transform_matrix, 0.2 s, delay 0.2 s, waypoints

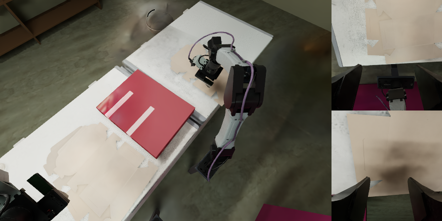R 267 -527 58, 17 -14 -98, 14 -98 17, 63. L 270 270 303, 47 0 -88, -2 -100 -1, 87. Camera 90 18 777, 29 -31 -91, -72 -69 0
right matrix: 0.976 0.142 0.167 0.267 0.167 -0.975 -0.144 -0.527 0.143 0.168 -0.975 0.058; gripper: 0.063
left matrix: 0.884 -0.015 0.468 0.270 -0.018 -1.000 0.001 0.270 0.468 -0.009 -0.884 0.303; gripper: 0.087

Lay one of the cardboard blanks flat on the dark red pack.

right matrix: 0.989 0.107 0.099 0.327 0.120 -0.983 -0.138 -0.522 0.083 0.149 -0.985 0.043; gripper: 0.064
left matrix: 0.883 -0.016 0.468 0.270 -0.018 -1.000 0.000 0.270 0.468 -0.008 -0.883 0.303
